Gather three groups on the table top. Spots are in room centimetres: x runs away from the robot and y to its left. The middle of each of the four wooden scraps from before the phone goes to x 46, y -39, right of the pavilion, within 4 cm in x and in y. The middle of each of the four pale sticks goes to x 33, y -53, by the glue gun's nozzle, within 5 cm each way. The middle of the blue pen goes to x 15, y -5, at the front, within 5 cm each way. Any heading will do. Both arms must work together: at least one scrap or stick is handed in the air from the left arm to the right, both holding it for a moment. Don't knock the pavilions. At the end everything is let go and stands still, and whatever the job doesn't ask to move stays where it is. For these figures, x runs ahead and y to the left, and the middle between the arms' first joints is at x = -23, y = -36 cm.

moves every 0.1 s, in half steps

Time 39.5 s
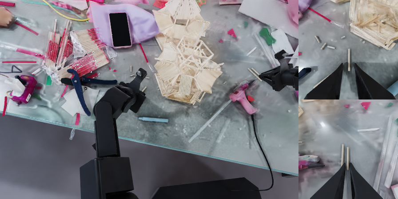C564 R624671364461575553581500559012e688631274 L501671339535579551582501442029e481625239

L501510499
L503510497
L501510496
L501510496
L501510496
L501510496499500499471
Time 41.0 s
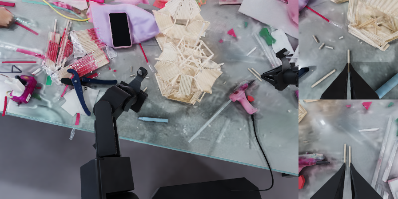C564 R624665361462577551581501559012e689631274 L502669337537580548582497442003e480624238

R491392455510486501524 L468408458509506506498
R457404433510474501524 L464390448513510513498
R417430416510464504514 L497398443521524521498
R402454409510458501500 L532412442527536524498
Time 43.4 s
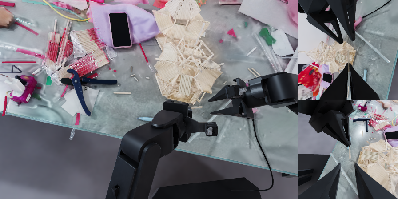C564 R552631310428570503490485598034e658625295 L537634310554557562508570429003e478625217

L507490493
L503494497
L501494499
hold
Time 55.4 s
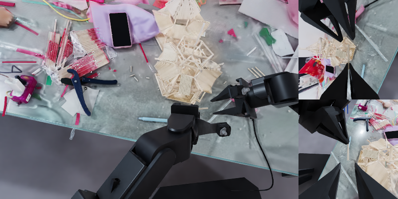C564 R553631310428570502489486598035e659626295 L538633308537564567507570429003e464603224

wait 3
R486506500
R470510499
R463512498
R467510496
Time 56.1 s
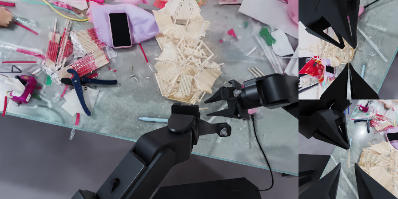C564 R548633309428570502489486598035e655626295 L538633308537564567507570429003e464603224

R484508502
R496504504
R499502504
hold
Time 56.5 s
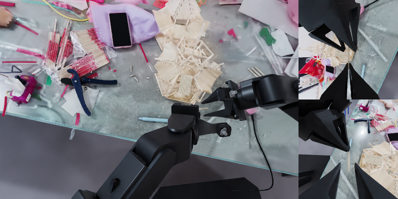C564 R547633309428570501489486598035e654626295 L538633308537564567507570429003e464603224

R500500503500502500466
R500500503500502500466
R499500501500500500480
hold
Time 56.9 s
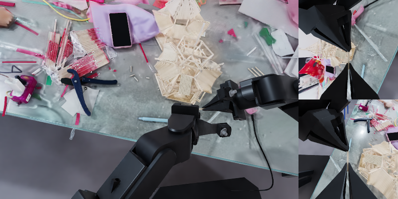C564 R547634309428570502489486599003e654626295 L538633308537564567507570429003e464603224

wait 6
L499498501500500500520
L500498500500500500520
L500500500500500500515
hold
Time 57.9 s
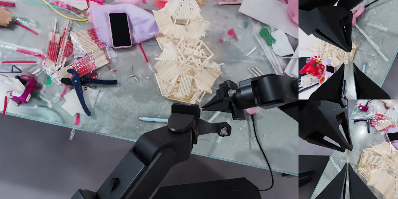C564 R547634309428570502489487599003e653626295 L537632308536564568507571430022e464603224

hold
hold
hold
R523500503 L486498494500498500514
R541500504 L470494488499498499514
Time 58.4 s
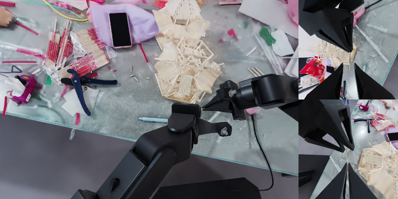C564 R548634310429570502489486598003e656626295 L538632308538563568508571430031e463603223

R581506518500510500498 L441506495491486497507
R605506524499518501498 L412516509483472497500
R622516533494528500498 L407534532479462490500
R622526538493536499498 L399548549477452489500
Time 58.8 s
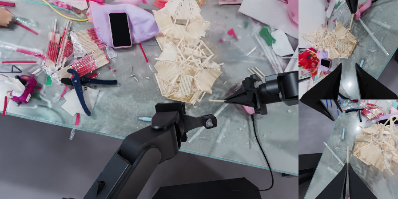C564 R569636318431571513505488599003e672626290 L526634310532567567525562426035e461599220

R619524544494540500498 L406552556474450486500
R616524550494540500498 L419548560477450483500
R614524555494540500498 L431538570483450483500
R612526563494540500498 L437530573483450483500
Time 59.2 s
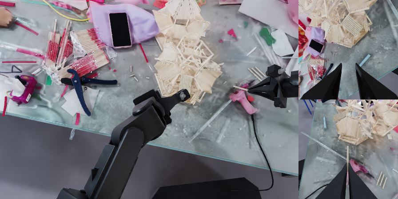C564 R589641329437572527531491595003e686627281 L514642319519574564552548429035e464603222

R611528567494540500498 L441528574483450480500
R614536572493542499498 L446528575486450480500
R617540578490544499498 L448530575486450480500
R617542578490544499498 L453528577484452479500
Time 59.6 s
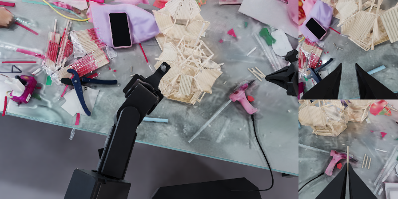C564 R612645346447572544559495580003e695626275 L504647334507580560582530451035e471614233

R617544578490544499498e515502479 L454526578486452478500
R617546578490544499498e510504484 L453526580488450477500
R586566570490536502498 L453530577490450476500
R556586563493524501498 L454532578491450475500
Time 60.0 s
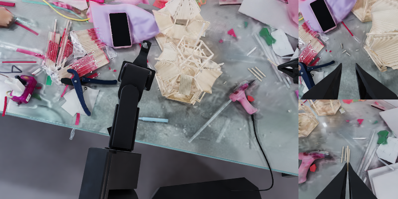C564 R631654362459574554578498562003e696626273 L498651349501583556597513480035e480620246

R519588544493514501498 L457544578493456476500
R493578527493506499498 L461558577494464480500
R485554513 L468566558493474487500
R490542507 L475566540491484492500
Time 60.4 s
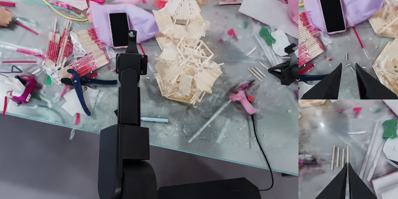C564 R631667367461575554581499559003e691628275 L493659364500583556600501499035e488622258

R500532503 L482552521493492496500
R500526500 L486542511494494500500
R496514499 L492526506
R496508499 L496516501
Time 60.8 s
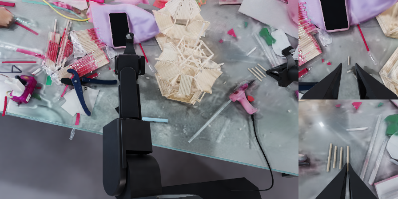C564 R632671368462575554581499558003e691628276 L492665366499584554600500502035e490621262

R496504499 L496506501
R496502499 L496504501
R494502497 L496506501
R494502497 L497506500
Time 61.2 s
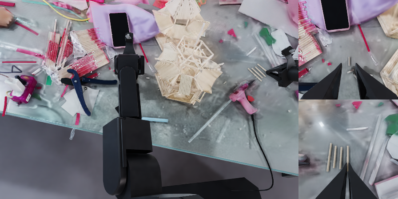C564 R632671368462575554581500558003e691628276 L491665366498584554600500503035e490621262

R496502499 L499504499
hold
hold
hold
R500500500500500500514 L501516507499502499500
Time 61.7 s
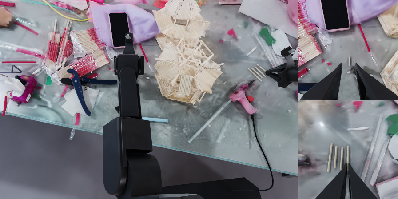C564 R631671368462575553581500559004e690628276 L491665367499584554600500502035e490621263

R500500500500500500509 L504530513
R500500500500500500507 L502532510
L500526506
L497518500
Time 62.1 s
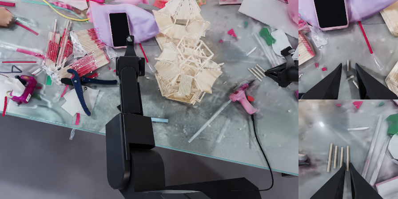C564 R631671368462575553581500559012e690628276 L492670368500585553600500502035e492621265

L497512497
L499508499
L500512497
L501512496
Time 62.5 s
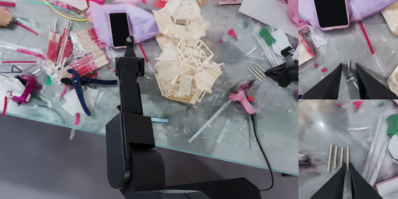C564 R631671368462575553581500559012e690628276 L492671369499584554600500502035e492621265

L501512496
L501512496
L501512496
L500512494
L500512494
L500512494499500501466
L500512494499500501466
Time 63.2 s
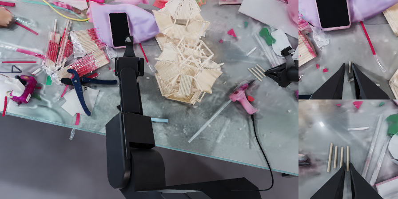C564 R631671368462575553581500559012e690628276 L491671369498584554600501502011e492621265

L507508496499502499481
L507508496
L506508494
L504508496
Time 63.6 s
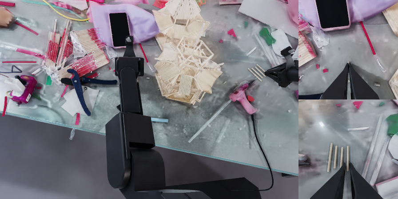C564 R631671368462575553581500559012e691628276 L491671369498584554600501502003e492621265

R501488499 L503488494
R501476499 L503470491
R506448491 L497432469
R507422487 L488398452
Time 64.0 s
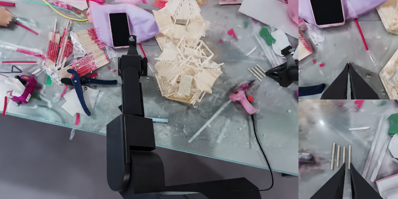C564 R631667366462577551581501559012e691628276 L495667364501587549600498501003e491622262

R503404475507492504500 L488388424510512504498
R493406459506488503500 L498390405513522504498
R451426452507478501500 L523418388513532504498
R417452447506468503500 L540438382511540503498
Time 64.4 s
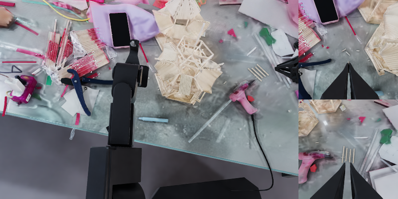C564 R627653360457576549575499567012e695626275 L498653345511585551599497484003e481622244

R406472441500462503500 L548446379510542504498
R398476439500462503500 L546444382510540507498
R420468433503460503500 L564450389509542506498
R438462417504454504500 L578460397507542504498
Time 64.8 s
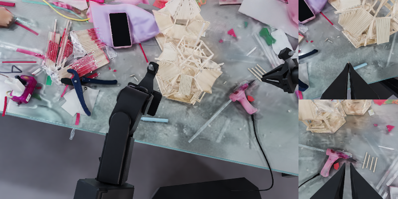C564 R609650346444576533552502585012e693626276 L510647323526584548590498456003e474620227

R484470408506456500500 L601472411506542503498
R519474404504458499500 L610482423506542503498e487484482
R547480406503462497500e565474460 L622492438506542503498e497496509
R553490403500466497500e565474454 L627502442501542504498
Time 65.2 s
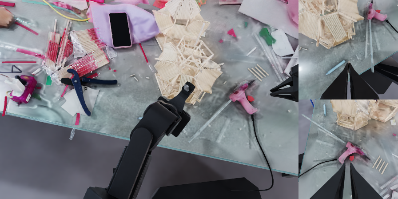C564 R612646328437576516524500597012e701621273 L532648309537584539575498434003e474620224

R549490416500474500500 L631504452503540503498
R550486432501476499500 L641498462506540500498
R539484443501480499500 L640494460504540499498e536528560
R533490452501484499500 L634494461506540497498e536522566
